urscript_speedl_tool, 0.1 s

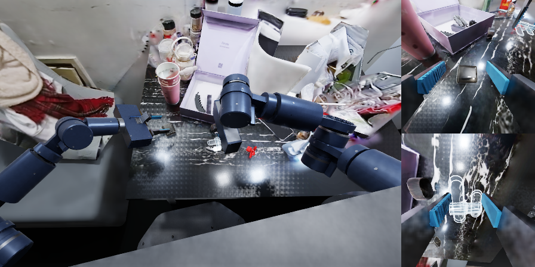R 88 642 313, 0 100 0, 21 0 -98, 46. L -138 635 389, 72 57 40, 49 -1 -87, 66. Base. Head -12 62. Camera 705, 1 88 48, 100 -2 0

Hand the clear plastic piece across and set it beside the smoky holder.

speedl(in_tool([-0.129, -0.141, -0.111, -0.14, -1.00, -0.20]), a=5) # right
rq_move(145) # right
speedl(in_tool([0.000, 0.000, 0.000, 0.00, 0.00, 0.00]), a=5) # left
rq_move(70) # left
set_base([0.000, 0.000, 0.00])
set_head([0.00, 0.00])
